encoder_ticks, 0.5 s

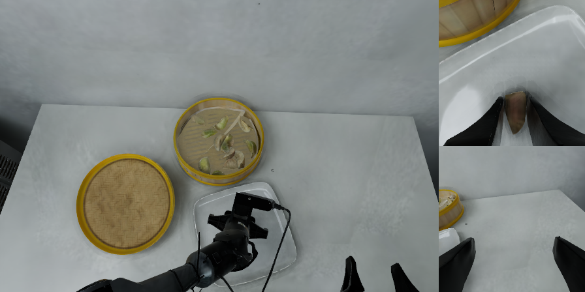R joints -6 1 0 -1 19 7, 178 -305 164, 96 -9 -28, -11 -99 -8, 87. L joints -57 119 -73 35 32 -71, 299 -47 21, 45 -11 -89, -24 -97 0, 24. Camera 149 0 777, 43 1 -90, 2 -100 -1
1984,2055,2046,2035,2263,2124,87,1396,3397,1219,2446,2408,1238,24

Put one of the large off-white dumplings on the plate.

2035,2471,1647,2147,2387,1932,29,1472,3224,1193,2297,2543,1472,32
